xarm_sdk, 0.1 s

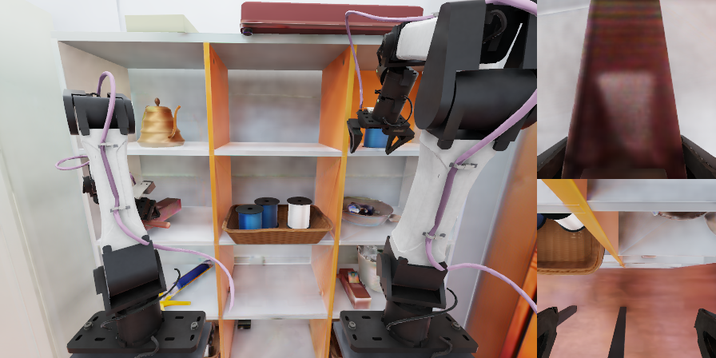R 279 -260 614, 47 3 -88, 0 -100 -3, 90. L 420 425 369, 77 -17 -62, -22 -98 0, 64. Camera -299 13 676, 97 -1 -24, -1 -100 1
right.set_servo_cartesian([278.7, -259.7, 613.8, -178.1, -28.1, -0.7])
right.set_gripper_position(850)
left.set_servo_cartesian([420.2, 425.3, 369.2, -179.6, -51.7, -13.0])
left.set_gripper_position(603)

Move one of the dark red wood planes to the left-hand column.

right.set_servo_cartesian([278.7, -259.6, 613.8, -178.1, -28.1, -0.7])
left.set_servo_cartesian([441.3, 424.8, 331.4, -188.3, -50.0, -3.3])
left.set_gripper_position(219)
